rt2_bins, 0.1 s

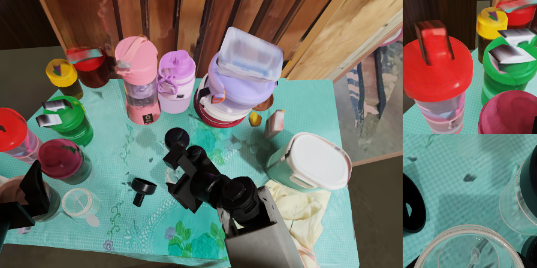R 427 -37 65, 43 44 -79, 71 -70 0, 58. L 438 259 191, 92 2 -40, 2 -100 0, 89. Camera 309 18 646, 35 -20 -92, -13 -98 16

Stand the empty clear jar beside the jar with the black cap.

0 128 128 126 127 128 128 107 128 128 128 128 128 128 2
